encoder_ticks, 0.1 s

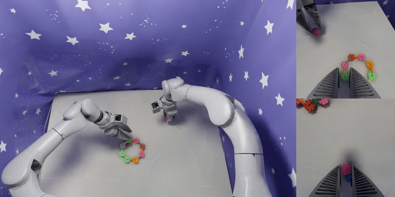R joints 52 -5 -143 -68 56 -20 48, 552 -75 53, -1 0 -100, 96 28 -1, 29. L joints -7 68 72 -109 -22 23 -65, 439 138 111, -6 -49 -87, -99 12 0, 28. Camera 20 60 1281, 47 -3 -88, -5 -100 0
2642,1989,419,1278,2686,1825,2597,29,1963,2826,2867,804,1794,2314,1309,28

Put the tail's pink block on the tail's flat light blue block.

2636,1959,401,1327,2661,1882,2628,27,1963,2826,2867,804,1794,2314,1309,30
